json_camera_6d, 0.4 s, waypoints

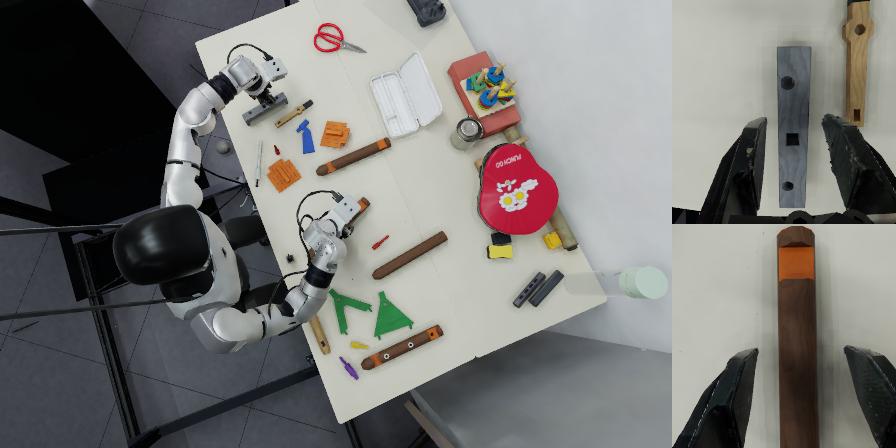R 21 -9 1006, 35 -20 91, 71 69 -13, 52. L -191 -362 1059, 23 4 97, 53 84 -16, 36. Camera 1040, 0 -19 -98
{"right": {"position": [0.021, -0.009, 1.006], "rotation": [0.606, -0.696, -0.385, 0.713, 0.690, -0.127], "gripper": 0.052}, "left": {"position": [-0.191, -0.362, 1.059], "rotation": [0.819, -0.549, -0.169, 0.527, 0.835, -0.156], "gripper": 0.036}}

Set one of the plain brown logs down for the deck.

{"right": {"position": [0.029, -0.008, 1.044], "rotation": [0.609, -0.696, -0.381, 0.710, 0.692, -0.129], "gripper": 0.049}, "left": {"position": [-0.191, -0.362, 1.059], "rotation": [0.819, -0.549, -0.169, 0.527, 0.835, -0.156], "gripper": 0.037}}
